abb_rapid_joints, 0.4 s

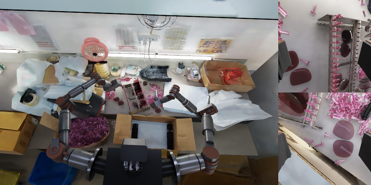R joints -28 63 48 -100 62 102 31, 479 -156 291, 23 29 -93, 56 -82 -12, 72. L joints 4 61 -10 -67 100 -64 107, 637 192 288, 39 -34 -86, 28 -84 46, 72. Camera -94 -12 1430, 52 0 -86, 4 -100 2
T_ROB_R: MoveAbsJ [-27.9,63.0,48.1,-99.5,61.5,102.2,31.4], vmax, fine, tool0;
T_ROB_R: g_MoveTo 71.6;
T_ROB_L: MoveAbsJ [3.9,60.7,-10.1,-67.3,100.2,-64.3,107.2], vmax, fine, tool0;
T_ROB_L: g_MoveTo 71.8;

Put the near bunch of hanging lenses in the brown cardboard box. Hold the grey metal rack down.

T_ROB_R: MoveAbsJ [-13.1,72.2,26.6,-91.0,63.4,91.8,48.3], vmax, fine, tool0;
